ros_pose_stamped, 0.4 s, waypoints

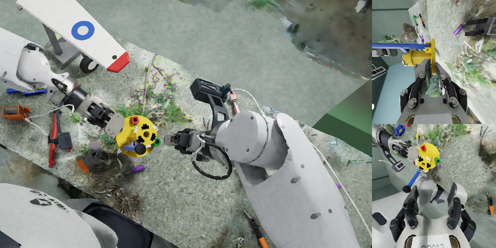R 356 -105 256, -3 57 -82, 37 -76 -54, 76. L 343 73 139, -2 -88 -47, 2 47 -88, 9. Camera 176 -213 956, 30 17 -94, 48 -88 0
right_pose: {position: {x: 0.3562, y: -0.1049, z: 0.2559}, orientation: {x: -0.937, y: -0.185, z: -0.041, w: 0.295}}
right_gripper: {position: 0.0762}
left_pose: {position: {x: 0.3435, y: 0.0731, z: 0.1391}, orientation: {x: -0.016, y: -0.856, z: 0.516, w: 0.005}}
left_gripper: {position: 0.0091}

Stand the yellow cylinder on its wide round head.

right_pose: {position: {x: 0.3588, y: -0.0273, z: 0.2183}, orientation: {x: -0.959, y: -0.148, z: 0.079, w: 0.228}}
right_gripper: {position: 0.0760}
left_pose: {position: {x: 0.3437, y: 0.0735, z: 0.1383}, orientation: {x: -0.016, y: -0.856, z: 0.517, w: 0.004}}
left_gripper: {position: 0.0000}
